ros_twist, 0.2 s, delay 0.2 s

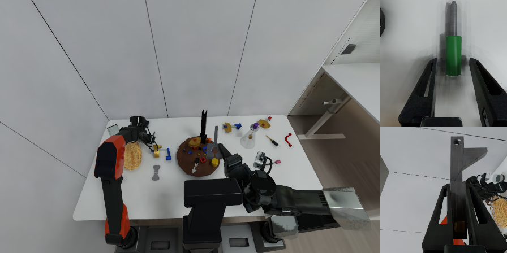R 202 -80 356, 94 34 -1, 4 -14 -99, 14. L 478 263 18, 46 -16 -87, -32 -95 1, 32. Camera -75 21 831, 62 0 -79, -3 -100 -2

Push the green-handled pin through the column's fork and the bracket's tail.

right_twist: {linear: {x: 0.000, y: 0.000, z: 0.000}, angular: {x: 0.00, y: 0.00, z: 0.00}}
right_gripper: {position: 0.000}
left_twist: {linear: {x: -0.002, y: 0.000, z: 0.002}, angular: {x: 0.00, y: 0.00, z: 0.00}}
left_gripper: {position: 0.029}
